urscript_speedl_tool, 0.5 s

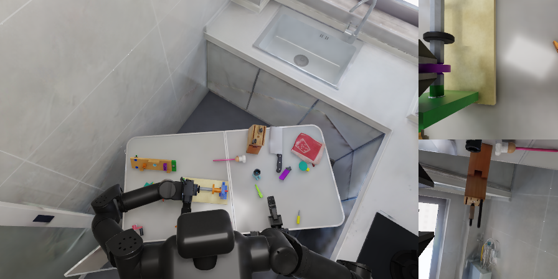R 288 1162 138, -13 -4 99, -16 -99 -6, 52. L -100 1274 212, 1 97 25, -100 -2 9, 11. Camera 1373, 0 93 35, 100 0 0

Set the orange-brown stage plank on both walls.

speedl(in_tool([0.000, 0.000, 0.000, 0.00, 0.00, 0.00]), a=5) # right
rq_move(129) # right
speedl(in_tool([0.001, -0.002, -0.025, 0.00, -0.01, 0.00]), a=5) # left
rq_move(213) # left
